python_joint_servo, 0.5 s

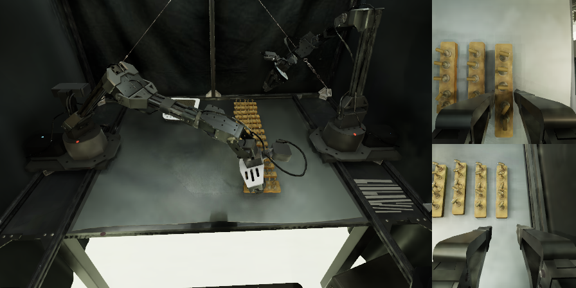R joints -77 12 22 48 54 -103, 363 -251 89, 2 64 -77, 100 -3 0, 27. L joints -24 48 -35 11 56 -25, -214 -121 36, 1 -40 -92, -100 1 -1, 22. Camera -696 24 588, 79 -3 -62, -4 -100 -1
right.servo_j([-1.343, 0.215, 0.392, 0.838, 0.950, -1.799])
right.gripper.move(0.027)
left.servo_j([-0.422, 0.846, -0.604, 0.198, 0.986, -0.439])
left.gripper.move(0.022)

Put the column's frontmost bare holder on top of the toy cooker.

left.servo_j([-0.425, 0.817, -0.613, 0.205, 0.980, -0.442])
left.gripper.move(0.000)
